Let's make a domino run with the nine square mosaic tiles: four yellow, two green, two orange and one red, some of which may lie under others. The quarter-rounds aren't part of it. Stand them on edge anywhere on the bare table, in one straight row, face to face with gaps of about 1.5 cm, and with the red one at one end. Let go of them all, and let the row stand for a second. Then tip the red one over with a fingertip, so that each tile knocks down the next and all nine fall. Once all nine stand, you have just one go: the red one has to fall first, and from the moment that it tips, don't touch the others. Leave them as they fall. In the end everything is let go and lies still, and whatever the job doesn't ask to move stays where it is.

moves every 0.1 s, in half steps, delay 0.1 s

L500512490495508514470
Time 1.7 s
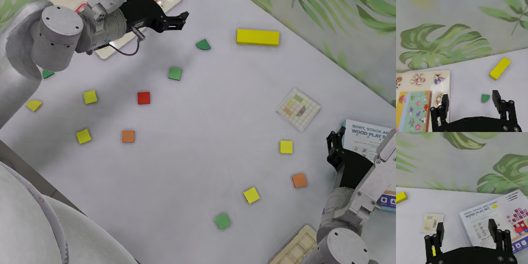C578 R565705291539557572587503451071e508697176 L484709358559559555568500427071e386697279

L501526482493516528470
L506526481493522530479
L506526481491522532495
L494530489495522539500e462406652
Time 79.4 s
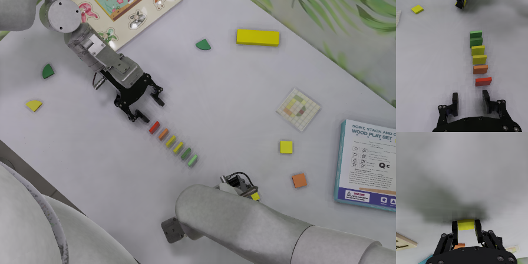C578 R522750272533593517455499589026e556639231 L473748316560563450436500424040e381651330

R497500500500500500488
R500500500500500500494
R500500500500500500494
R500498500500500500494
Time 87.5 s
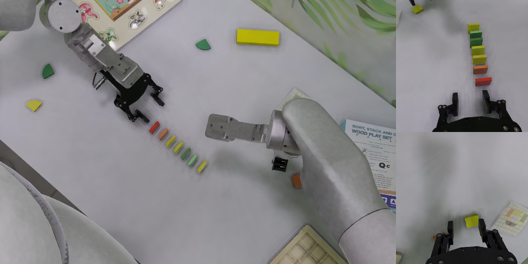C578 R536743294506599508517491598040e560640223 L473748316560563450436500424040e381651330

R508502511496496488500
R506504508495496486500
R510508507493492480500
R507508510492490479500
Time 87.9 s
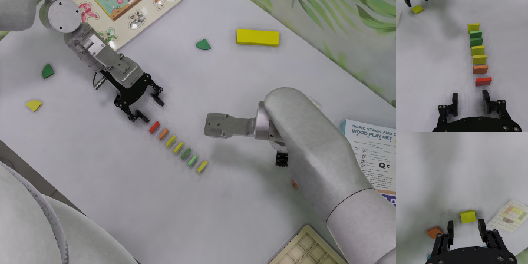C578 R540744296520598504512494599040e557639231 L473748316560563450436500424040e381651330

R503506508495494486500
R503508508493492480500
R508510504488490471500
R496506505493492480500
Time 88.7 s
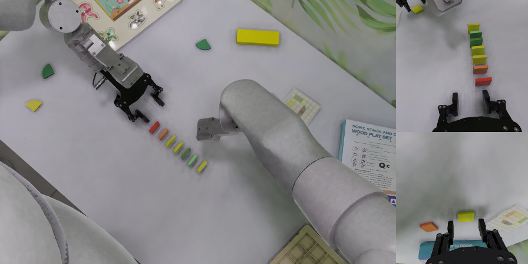C578 R541746297537593498505500600040e549639242 L473748316560563450436500424040e381651330

hold
R498506501
R496512501
R494514499
R496514501
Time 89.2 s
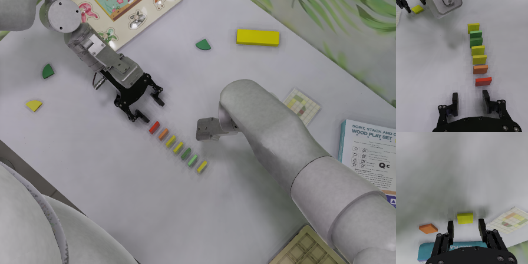C578 R541748297537593498505500600040e549639242 L473748316560563450436500424040e381651330

R498514501
R497512500e492498509
R499508498e494494509
R502502503
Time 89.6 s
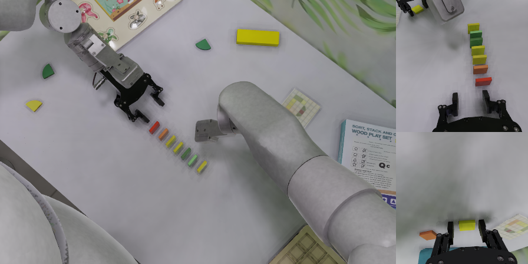C578 R540750297537593498505500600040e548640243 L473748316560563450436500424040e381651330

R501504502
R498506501
R497506500
R497506500
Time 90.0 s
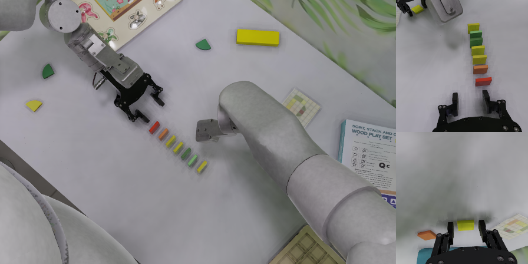C578 R541750298538593498505500600040e548640244 L473748316560563450436500424040e381651330

R500500500
hold
R500498500
hold
hold
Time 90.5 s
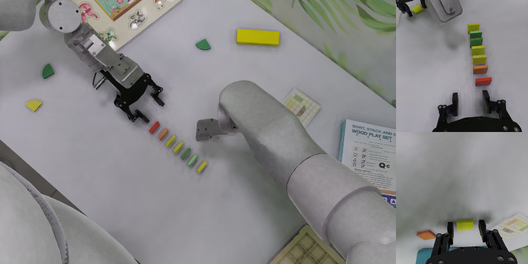C578 R541750298537593499505500600041e548640244 L473748316560563450436500424040e381651330

R499500498500500500494
R499500498500500500494
R499500498500500500488
R502500499500500500488
R500500500500500500488
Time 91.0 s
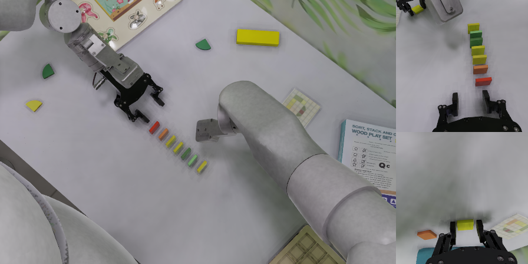C578 R541750298537593499504500600030e548640244 L473748316560563450436500424040e381651330

R500500500500500500488
R500500500500500500488
R500500500500500500494
R500500500500500500494
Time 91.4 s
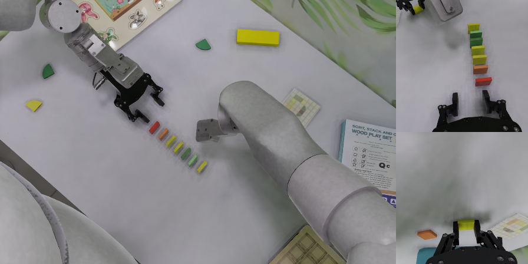C578 R541750298537593498505500600024e548640243 L473748316560563450436500424040e381651330

R500498500500500500494
R500494500500500500504
R495480496505506514500
R491468494512510529500
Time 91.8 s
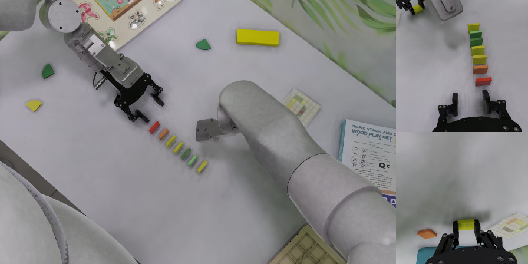C578 R539749297534594499506499600024e550639240 L473748316560563450436500424040e381651330

R488464491515512534500
R484470485514514532500
R477478480513514533500
R473484478514512535500
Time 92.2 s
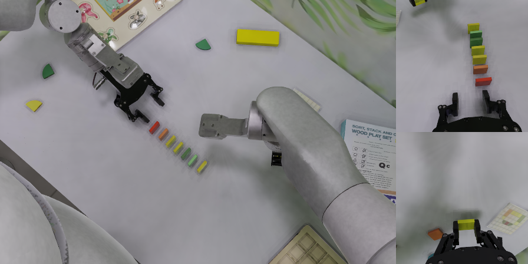C578 R535742295511599507515492598024e558638227 L473748316560563450436500424040e381651330

R471492475514512535500
R469494473514514535500
R467498473514514535500
R468500474511512534500
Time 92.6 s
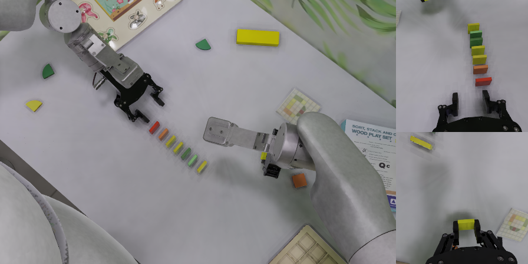C578 R529741291490598516525487596024e563640214 L473748316560563450436500424040e381651330

R467502473511512534500
R468502474513514533500
R467506473513514533500
R468508474513512533500
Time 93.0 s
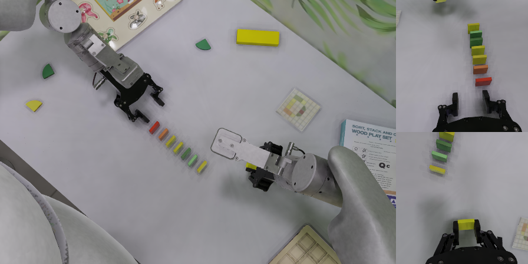C578 R522740287468591527536486592024e564644200 L473748316560563450436500424040e381651330

R466510475511512534500
R466510475511514534500
R469512479511514534500
R469516479511512534500
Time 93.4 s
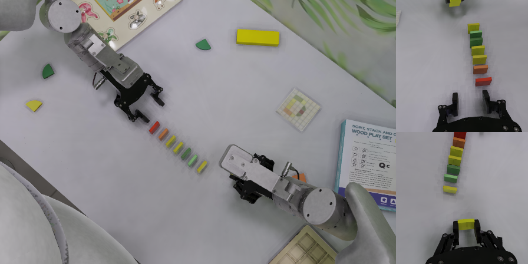C578 R514741283449577538547487587024e563648191 L473748316560563450436500424040e381651330

R470518483510512530500
R474518485509510526500e486532478
R479514488507508522500e487528482
R488512491501506512500
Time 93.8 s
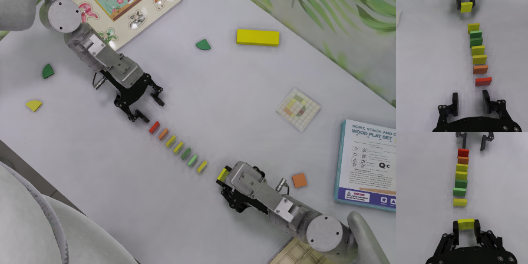C578 R508743281438562548555491583024e561653186 L473748316560563450436500424040e381651330

R489510496504506512500
R488506501508506517500
R488512497506506521500
R489510498504504515500
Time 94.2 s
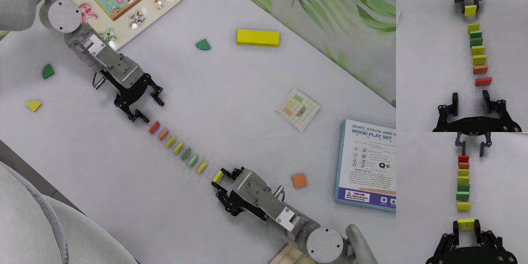C578 R506744281433553553559494580024e560657185 L473748316560563450436500424040e381651330

R490510500507506520500
R489506506512510529500
R492514499504508519500
R492512496499502506500
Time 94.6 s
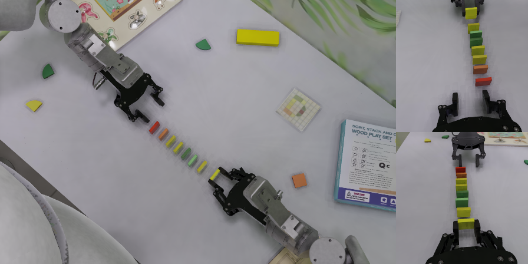C578 R504745281429539559564499577024e558661186 L473748316560563450436500424040e381651330

hold
hold
hold
R496502505
R493504508
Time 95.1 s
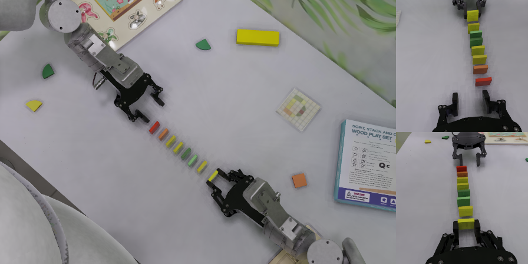C578 R504746281429538560564500577024e557663186 L473748316560563450436500424040e381651330

R492506509
R495508506
R497508502
R498508501
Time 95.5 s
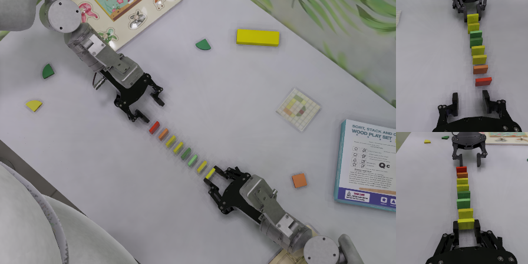C578 R502747282429538559564500577024e557664188 L473748316560563450436500424040e381651330

R500506500
R500506500
R500506500
R499504498
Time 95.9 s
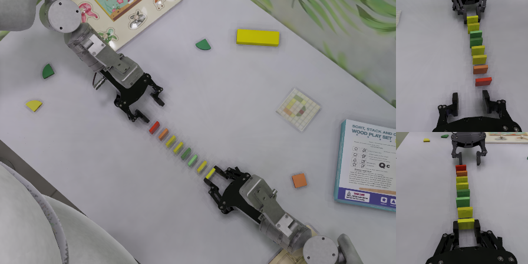C578 R502748283429538560564500577024e556665188 L473748316560563450436500424040e381651330

R499504498
R499506498
R499508498
R500500500
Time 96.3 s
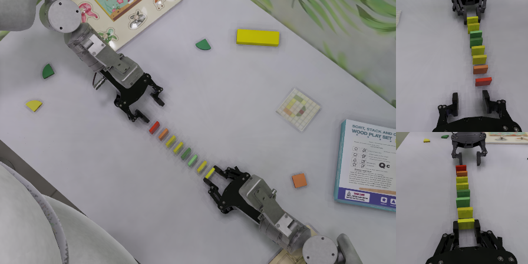C578 R502748283429537560564500577024e556665188 L473748316560563450436500424040e381651330

hold
R502498499
hold
hold
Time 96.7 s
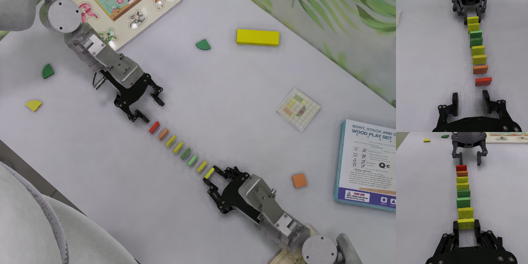C578 R502748283429538559564500577024e556665188 L473748316560563450436500424040e381651330

hold
hold
R502500499501500502517
R502500499501500502517
R512492493496492485513
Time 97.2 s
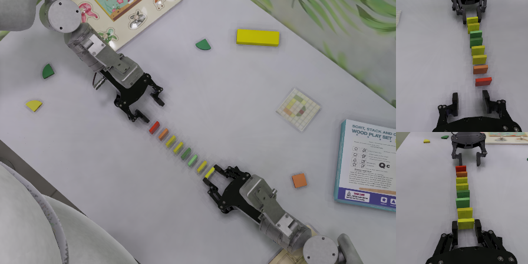C578 R502748283429537560564500577032e557664188 L473748316560563450436500424040e381651330

R520482487494486469500
R537472492495484464500
R540474493493484465500
R542478496493484465500
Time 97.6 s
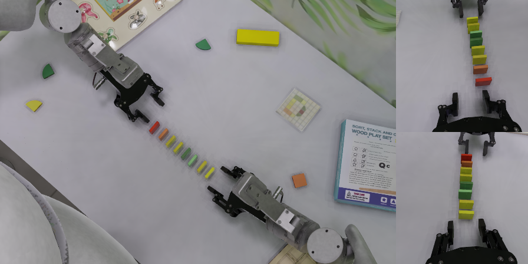C578 R507746280433555550555492583040e560657186 L473748316560563450436500424040e381651330

R542480496493484465500
R543482497493484465500
R543484500493484465500
R542486503493484465500
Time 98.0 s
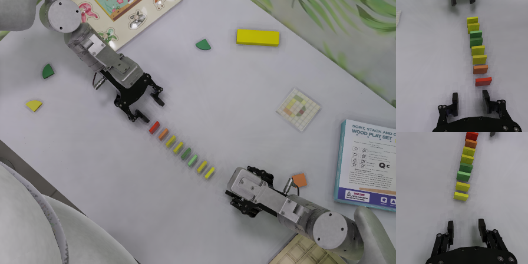C578 R515743278445574539542485589040e562650186 L473748316560563450436500424040e381651330

R542486503493484465500
R541488504493482465500
R539490505493482465500
R539494508493482465500e502494523
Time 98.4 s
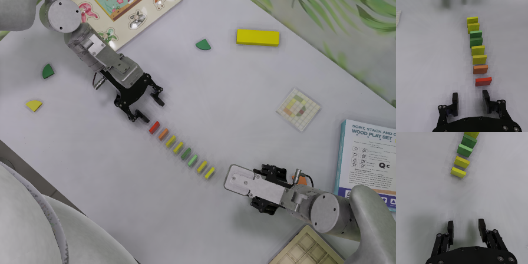C578 R526742278465590527525481595040e564645190 L473748316560563450436500424040e381651330

R538494507493482465500e502496526
R535496506493484468500
R536498505492482466500
R539502508492482466500
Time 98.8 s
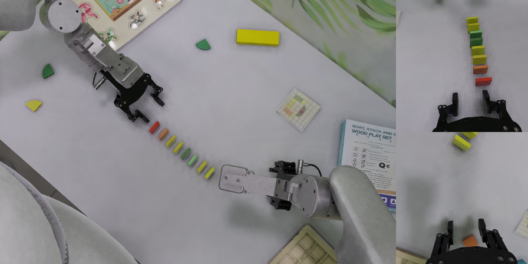C578 R533742278484597520510482598040e564644195 L473748316560563450436500424040e381651330

R536502508492482466500
R522502506494490479500
R516504505495490484500
R524508502494490479500
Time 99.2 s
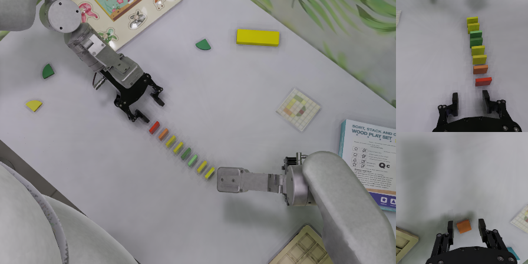C578 R540742279502599515497485599040e565642202 L473748316560563450436500424040e381651330

R522508503494490479500
R512504503496494488500
R510504503496492485500
R514508502496490481500
